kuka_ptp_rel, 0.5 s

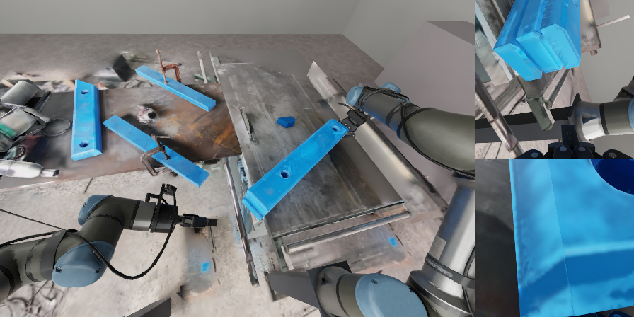R joints -113 -139 -64 -84 110 -142, 626 -692 38, -12 45 -88, 91 40 8, 0. L joints -88 -87 -144 -68 26 47, 268 11 149, -16 -92 -36, -33 -30 90, 0. Camera 149 9 705, 52 -18 -84, -19 -98 9

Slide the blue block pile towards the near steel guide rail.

R: PTP_REL {A1 0.15, A2 2.24, A3 -4.32, A4 2.14, A5 0.05, A6 0.15}
R: GRIP(0.4)
